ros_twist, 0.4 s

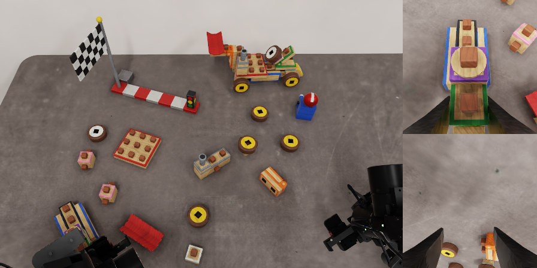R 235 -309 106, 40 -1 -91, -44 87 -21, 49. L 193 220 72, 59 37 -72, 54 -84 2, 31. Camera 19 -5 714, 58 -3 -81, -4 -100 0

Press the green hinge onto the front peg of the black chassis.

right_twist: {linear: {x: 0.002, y: 0.000, z: 0.003}, angular: {x: 0.00, y: -0.02, z: 0.01}}
right_gripper: {position: 0.050}
left_twist: {linear: {x: -0.001, y: 0.000, z: -0.001}, angular: {x: 0.00, y: 0.00, z: 0.00}}
left_gripper: {position: 0.019}
